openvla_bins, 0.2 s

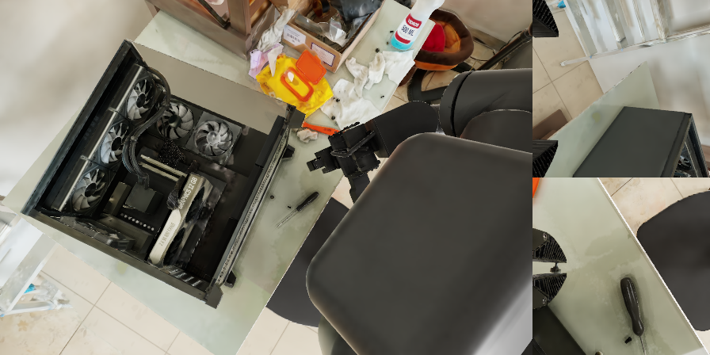R 134 -38 864, -22 9 97, -89 40 -24, 12. L -352 484 546, -37 -59 71, 89 -45 9, 105. Camera 897, 0 -20 -98

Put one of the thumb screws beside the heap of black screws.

108 148 127 141 124 85 0 128 128 128 128 128 128 255
